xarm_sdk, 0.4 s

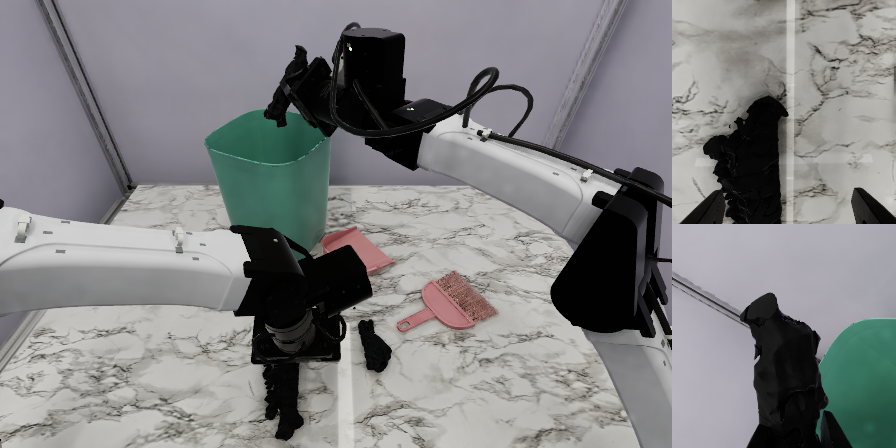R 495 69 367, 75 66 -5, 34 -45 -83, 27. L 208 50 67, 28 -3 -96, 2 -100 3, 74. Camera -90 -1 568, 77 -1 -64, 0 -100 1
right.set_servo_cartesian([494.9, 69.5, 367.1, -93.8, -34.2, -46.4])
right.set_gripper_position(242)
left.set_servo_cartesian([208.3, 49.7, 67.2, 178.0, -16.4, 1.6])
left.set_gripper_position(668)

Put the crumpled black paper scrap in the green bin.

right.set_servo_cartesian([498.9, 76.7, 358.7, -91.8, -34.4, -45.5])
right.set_gripper_position(0)
left.set_servo_cartesian([208.0, 58.1, 56.6, 180.7, -17.4, 1.3])
left.set_gripper_position(676)
